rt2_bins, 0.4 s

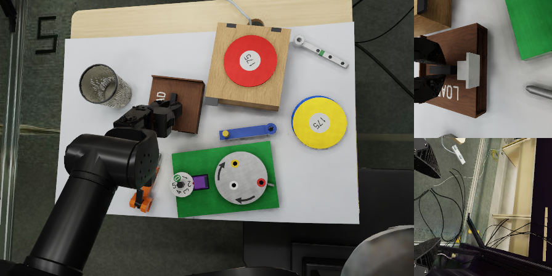R 486 -335 195, 79 22 -57, 27 -96 0, 92. L 317 451 44, 45 -6 -89, 13 99 0, 14. Camera 147 216 865, 10 17 -98, 3 -99 -17

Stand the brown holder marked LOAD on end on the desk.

0 128 128 128 128 128 128 0 127 128 142 128 128 128 255
